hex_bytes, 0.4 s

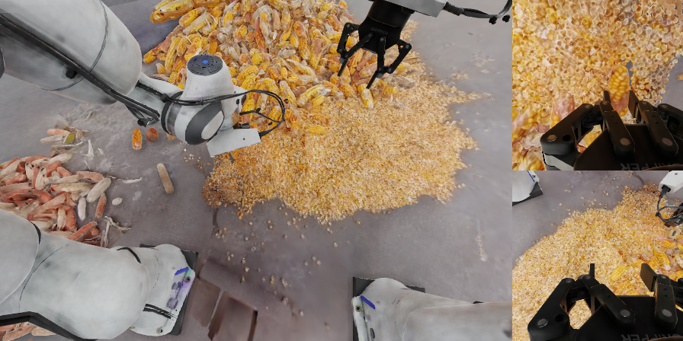R 201 434 390, -30 84 -45, -84 0 55, 66. L -121 670 350, 1 100 0, -96 0 -29, 29. Camera 703, -6 93 36, 100 7 0

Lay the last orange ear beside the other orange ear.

8008008008008008003F97FC800634800800800FFE
